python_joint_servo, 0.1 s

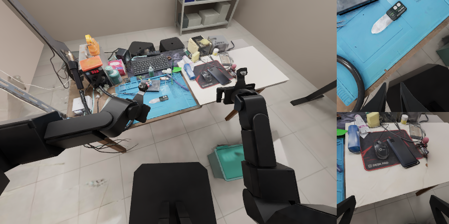R joints -1 10 -2 -110 -2 2 54, 555 -270 158, 84 -9 -54, 0 -99 16, 99. L joints 39 -40 -79 121 46 52 -61, 467 123 123, 43 -20 -88, -42 -91 0, 18. Torso joints 60. Base. Camera 217 23 565, 48 -2 -87, -3 -100 0
right.servo_j([-0.014, 0.181, -0.040, -1.928, -0.035, 0.028, 0.949])
right.gripper.move(0.099)
left.servo_j([0.676, -0.704, -1.374, 2.120, 0.800, 0.912, -1.066])
left.gripper.move(0.018)
torso.move(0.060)
base.move(0.000, 0.000, 0.000)

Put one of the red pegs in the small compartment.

left.gripper.move(0.019)
base.move(0.010, 0.003, -0.006)
